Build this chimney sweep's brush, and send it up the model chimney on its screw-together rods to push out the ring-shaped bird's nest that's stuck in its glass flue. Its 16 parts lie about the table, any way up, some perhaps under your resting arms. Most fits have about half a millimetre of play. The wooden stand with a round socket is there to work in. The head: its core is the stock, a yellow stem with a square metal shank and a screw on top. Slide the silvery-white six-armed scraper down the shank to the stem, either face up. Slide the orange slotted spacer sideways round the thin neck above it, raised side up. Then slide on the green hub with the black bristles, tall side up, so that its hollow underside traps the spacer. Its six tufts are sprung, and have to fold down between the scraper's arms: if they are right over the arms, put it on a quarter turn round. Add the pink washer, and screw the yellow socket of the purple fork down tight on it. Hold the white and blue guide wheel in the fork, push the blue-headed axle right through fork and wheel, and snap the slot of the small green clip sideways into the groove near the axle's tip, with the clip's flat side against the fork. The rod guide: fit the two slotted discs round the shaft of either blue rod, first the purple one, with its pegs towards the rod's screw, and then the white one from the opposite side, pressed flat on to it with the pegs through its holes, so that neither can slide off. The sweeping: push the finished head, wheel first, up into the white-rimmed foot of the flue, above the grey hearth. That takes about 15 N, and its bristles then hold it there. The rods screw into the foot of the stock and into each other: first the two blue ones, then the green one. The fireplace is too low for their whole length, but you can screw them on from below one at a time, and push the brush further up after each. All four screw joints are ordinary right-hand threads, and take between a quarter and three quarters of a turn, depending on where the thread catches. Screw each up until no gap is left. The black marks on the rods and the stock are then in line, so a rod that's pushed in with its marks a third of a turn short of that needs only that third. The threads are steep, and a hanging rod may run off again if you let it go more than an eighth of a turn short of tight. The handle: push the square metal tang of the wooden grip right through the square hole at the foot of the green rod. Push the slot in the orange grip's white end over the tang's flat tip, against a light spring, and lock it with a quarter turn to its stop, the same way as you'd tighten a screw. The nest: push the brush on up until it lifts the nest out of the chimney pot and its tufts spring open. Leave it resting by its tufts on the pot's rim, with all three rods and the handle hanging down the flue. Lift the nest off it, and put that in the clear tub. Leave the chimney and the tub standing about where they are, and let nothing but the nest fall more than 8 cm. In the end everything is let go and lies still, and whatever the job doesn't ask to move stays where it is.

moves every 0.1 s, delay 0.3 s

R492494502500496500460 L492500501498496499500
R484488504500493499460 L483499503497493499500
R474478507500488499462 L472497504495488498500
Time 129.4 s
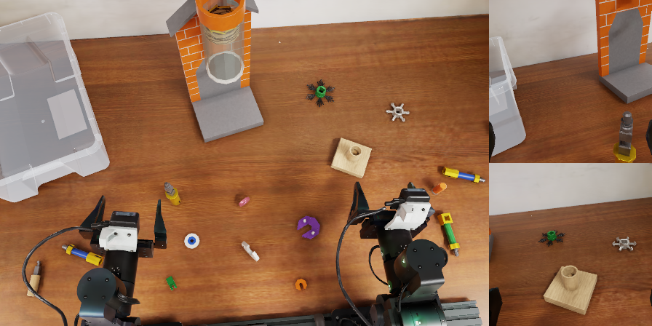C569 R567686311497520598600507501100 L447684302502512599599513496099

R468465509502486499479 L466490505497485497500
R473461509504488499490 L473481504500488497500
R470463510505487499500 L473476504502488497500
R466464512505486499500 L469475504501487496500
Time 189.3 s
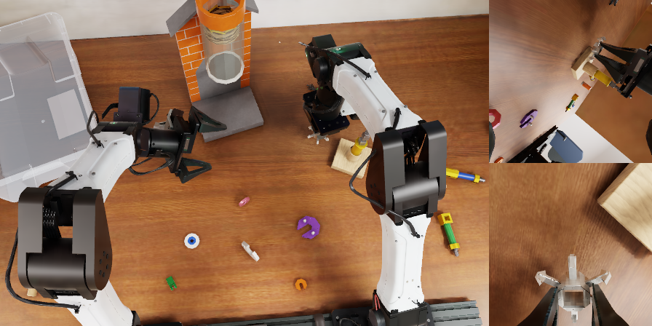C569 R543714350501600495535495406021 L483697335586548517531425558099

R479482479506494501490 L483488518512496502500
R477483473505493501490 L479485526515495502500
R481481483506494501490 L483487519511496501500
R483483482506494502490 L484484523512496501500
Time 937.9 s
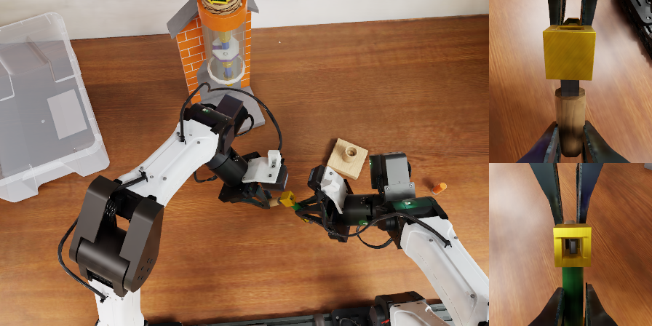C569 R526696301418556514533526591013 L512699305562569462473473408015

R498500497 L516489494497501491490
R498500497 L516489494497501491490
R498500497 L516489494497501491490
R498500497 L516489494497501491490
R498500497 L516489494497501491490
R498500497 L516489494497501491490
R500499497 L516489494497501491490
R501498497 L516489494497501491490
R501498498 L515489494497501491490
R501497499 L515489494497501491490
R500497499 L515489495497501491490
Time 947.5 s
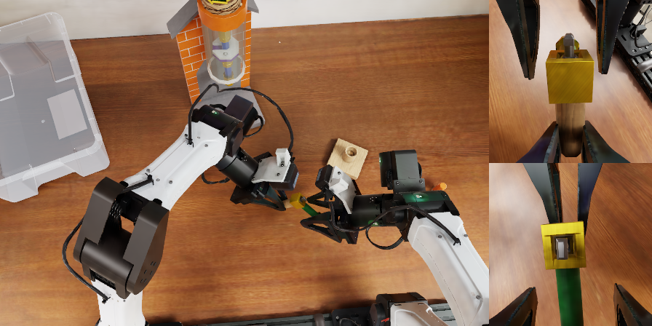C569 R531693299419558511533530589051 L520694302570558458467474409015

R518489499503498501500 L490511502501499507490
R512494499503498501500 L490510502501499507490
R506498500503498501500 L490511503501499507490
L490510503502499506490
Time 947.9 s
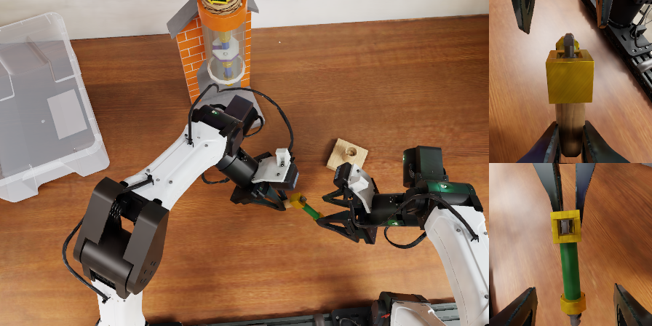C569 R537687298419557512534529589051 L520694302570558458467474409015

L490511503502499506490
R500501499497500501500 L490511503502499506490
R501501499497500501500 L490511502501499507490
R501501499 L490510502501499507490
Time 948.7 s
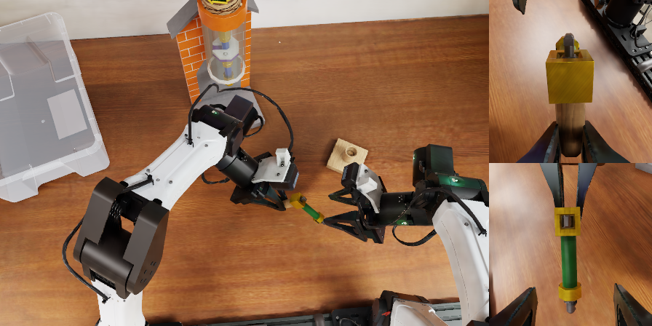C569 R539686299419557512531525592051 L520694302570558458467474409015

R500501499497501501500 L490510502501499507490
L490511503502499506490
R506505504499501496483 L490510503502499506490
R513509509500501492483 L490510503501499507490
R524514515501500484492 L490511502501499507490
R533520518502499477500 L490510503502499506490
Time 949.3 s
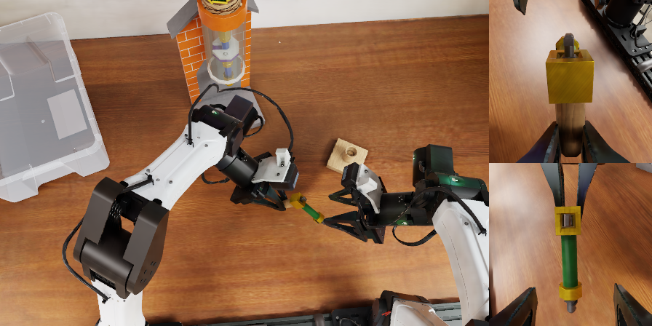C569 R539686299419557512531525592047 L520694302570558458467474409015

R540522518502498473500 L490511503502499506490
R544524517501497471500 L490511503501499507490
R534520510500497478500 L490511502501499507490
R535519508499497478500 L490510503502499506490
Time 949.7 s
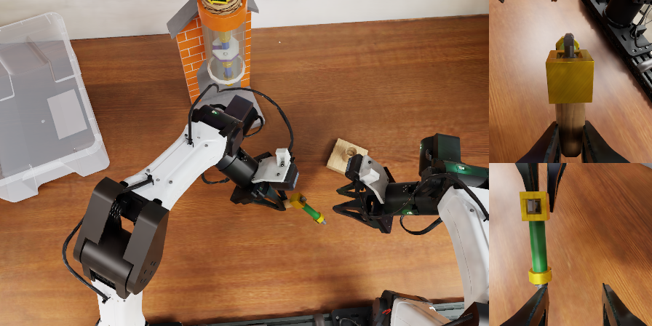C569 R545688304427567514534518592035 L520694302570558458467474409015

R540518510499497476500 L490510503502499506490
R534515508499498480500 L490511503501499507490
R538515507498497479500 L490511502501499507490
R542514507497497477500 L490511503502499506490
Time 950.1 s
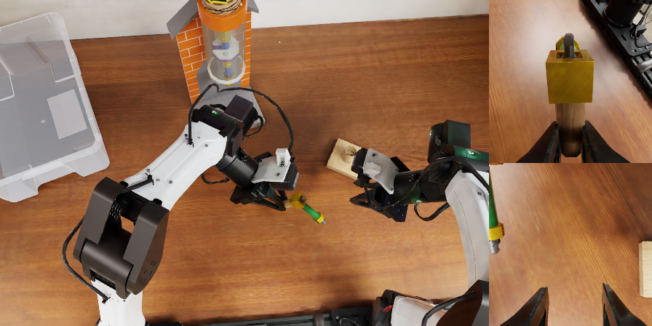C569 R555692309442580515535508593035 L520694302570558458467474409015

R538512507497497480500 L490511503502499506490
R541512505496497478500 L490510502501499507490
R545511506496496477500 L490511502501499507490
R540510504496497479500 L490510503501499506490
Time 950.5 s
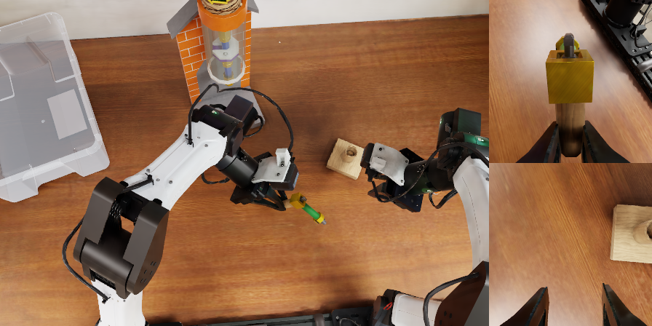C569 R566695314458590514533501594035 L520694302570558458467474409015

R543509503494497479500 L490511503502499506490
R547508502493497477500 L490511503502499506490
R543507502494497479500 L490510502501499507490
R545506499493496479500 L490510502501499507490
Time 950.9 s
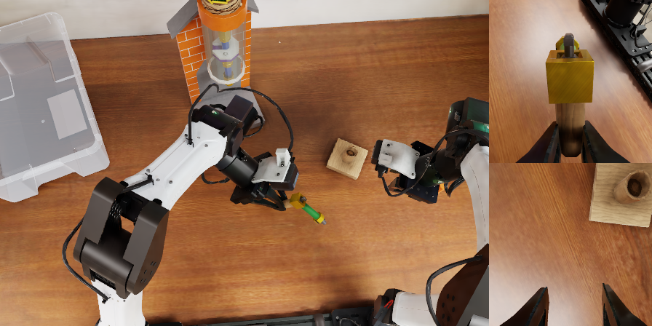C569 R576697317475596512529496595035 L520694302570558458467474409015

R549504500492496477500 L490510503501499506490
R545503500492497479500 L490511503502499506490
R546503498491497479500 L490510503502499506490
R546502497490497479500 L490510503501499507490
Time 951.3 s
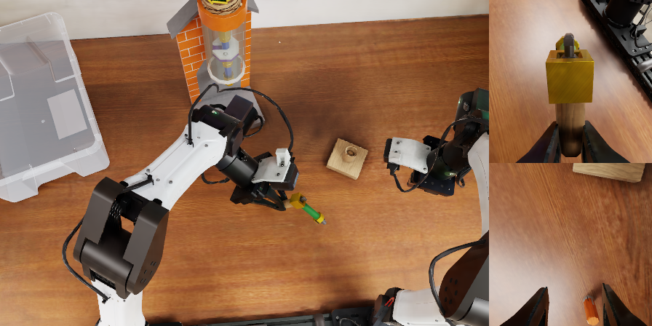C569 R588697319492599509525494597035 L520694302570558458467474409015

R542502496491497481500 L490511502501499507490
R536509495491498483500 L490510503502499506490
R530513495492498486500 L490510503502499506490
R526515496493499487500 L490511503501499507490
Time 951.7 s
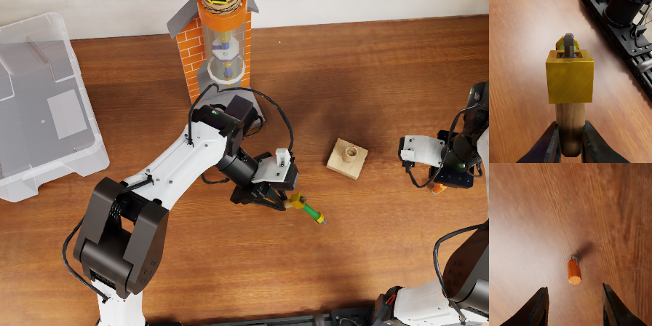C569 R599697321508600504521495598035 L520694302570558458467474409015

R522514494493499489500 L490510503501499507490
R516512492493500492500 L490511503502499506490
R512514490493500494500 L490511503502499506490
R509516491494501495500 L490511503501499507490
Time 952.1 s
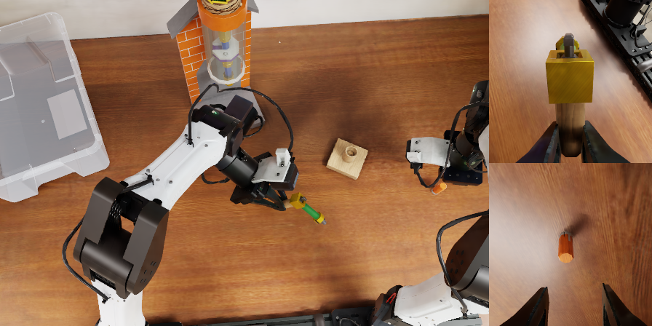C569 R606700322519598501518496598035 L520694302570558458467474409015

R507518490495501496500 L490510502501499507490
R505520488494501497500 L490510503502499506490
R504521487493501497500 L490510503502499506490
R505519487493501497500 L490511503501499507490
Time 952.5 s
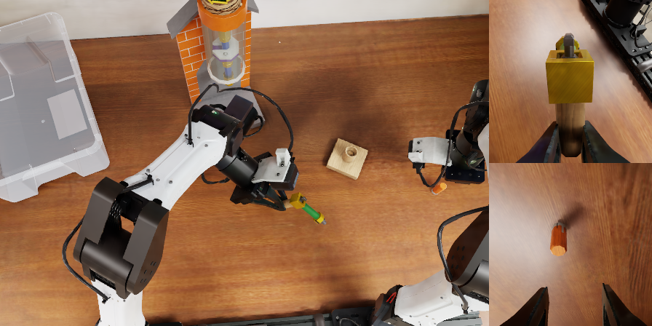C569 R609701323523597501517495598035 L520694302570558458467474409015

R504516487494501497500 L490511502501499507490
R504513488494501497500 L490510503502499506490
R504512488494501498500 L490510503502499506490
R504511488494501497500 L490510503501499507490
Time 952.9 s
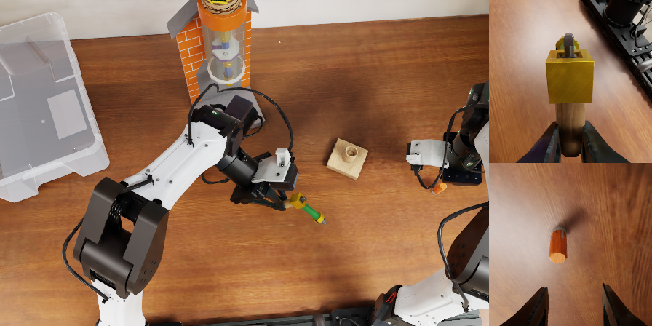C569 R609704323523597500517496598035 L520694302570558458467474409015

R504511488494501497500 L490510502501499507490
R504511488494501497500 L490510503502499506490
R504511488494501498500 L490510503502499506490
R504511489494501498500 L490510503502499506490
R504509491495501498500 L490511502501499507490
R503507491496501498500 L490510502501499507490
R503507492496501498500 L490510503501499507490
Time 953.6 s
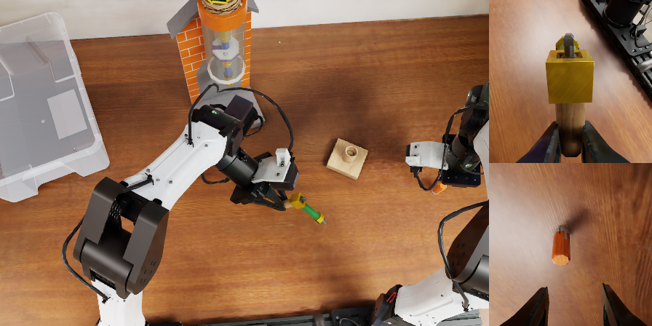C569 R609705322524597499517497598035 L520694302570558458467474409015

R503507492497501498500 L490510503502499506490
R503506492497501498500 L490510503502499506490
R502506492497501498500 L490510503502499506490
R503506492497501498500 L490511502501499507490
R503506492497501498500 L490510502501499507490
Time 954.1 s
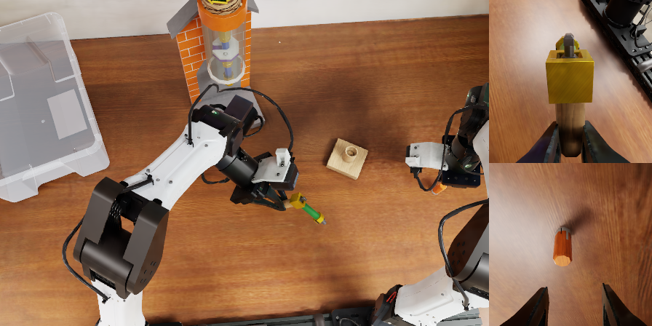C569 R609705322524597498517498598035 L520694302570558458467474409015

R503505493497501498500 L490510503501499506490
R503505493497501498500 L490510503502499506490
R503505493497501498500 L490511503502499506490
R503505493497501498500 L490511503501499506490
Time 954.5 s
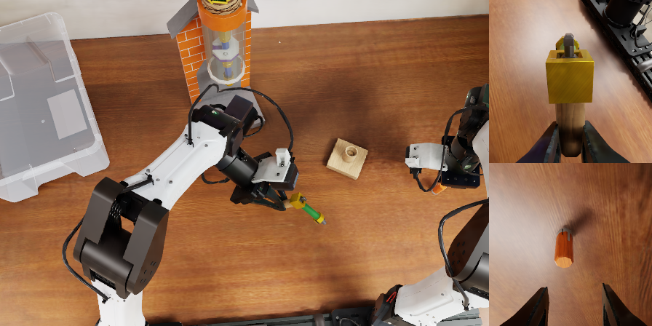C569 R609706322524597498517498598035 L520694302570558458467474409015

R503505493497501498500 L490510502501499507490
R502504494 L490510503501499507490
R502503496 L490511503502499506490
R501502498 L490511503502499506490
R501502499 L490511503501499507490
R500502499 L490510502501499507490
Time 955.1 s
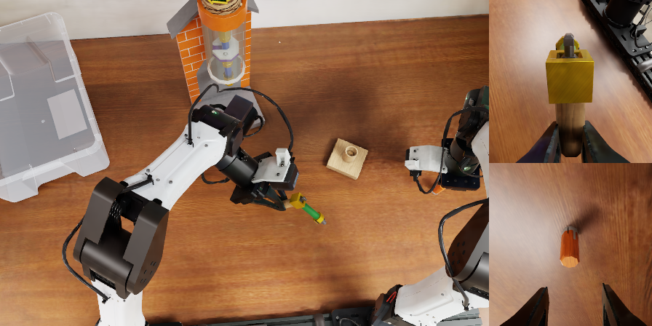C569 R610706320526597496518500598035 L520694302570558458467474409015

R500502499 L490510503502499506490
R500502499 L490510503502499506490
R500502499 L490511503501499506490
R500502499 L490510502501499507490
L490510503501499507490
L490511503502499506490
L490511503502499506490
L490511503501499506490
L490510502501499507490
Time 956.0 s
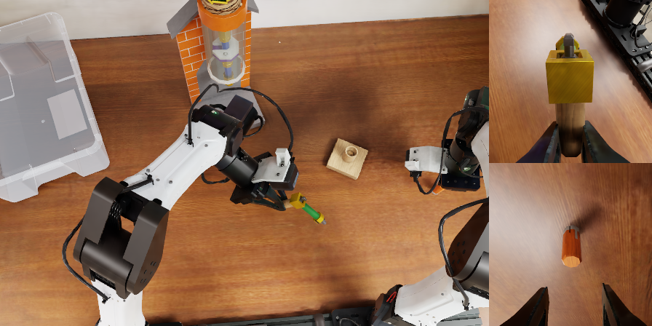C569 R610707320526596495518500598035 L520694302570558458467474409015

R500497500500505501500 L490510502501499507490
R500494500500509501500 L490510503502499506490
R500489502501516501500 L490511503502499506490
R501482506503522500500 L490511503502499506490
R502477509505525499500 L490510502501499507490
R502477509505527499500 L490510502501499507490
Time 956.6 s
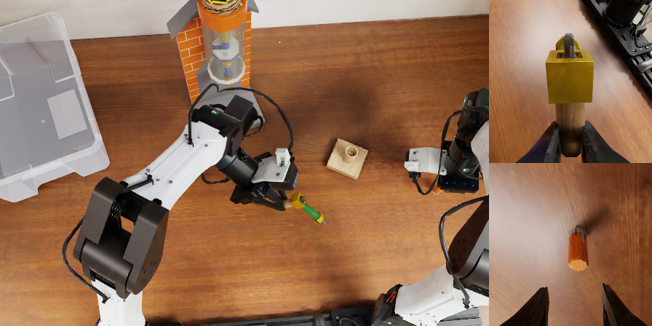C569 R610707318524597492522503597035 L520694302570558458467474409015

R501480508505528499500 L490510503501499506490
R500482507505528498500 L490510503502499506490
R500493507504524498500 L490510503502499506490
R500501507504519499500 L490511503501499506490
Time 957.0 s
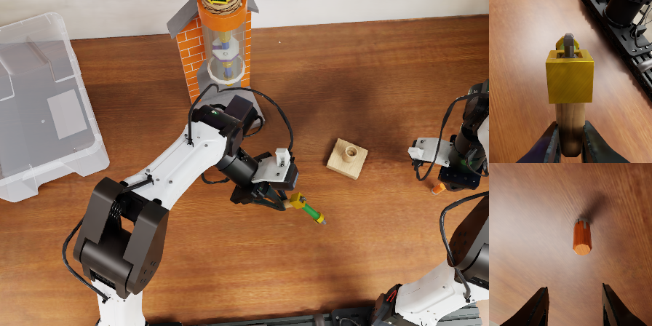C569 R610703318522596485544504590035 L520694302570558458467474409015

R499505506503514499500 L490511502501499507490
R499505506503509500500 L490510503501499506490
R499505505503506500500 L490510503502499506490
R498506504503503500500 L490510503502499506490
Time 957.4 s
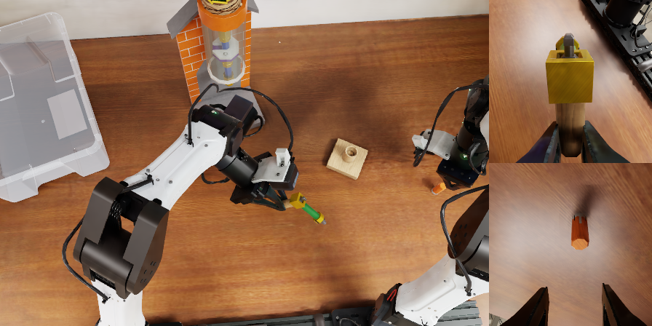C569 R610703318520596481562502578035 L520694302570558458467474409015

R497508502 L490511503501499506490
R497508501 L490510502501499507490
R497506501 L490511502501499507490
R497504501 L490510503502499506490
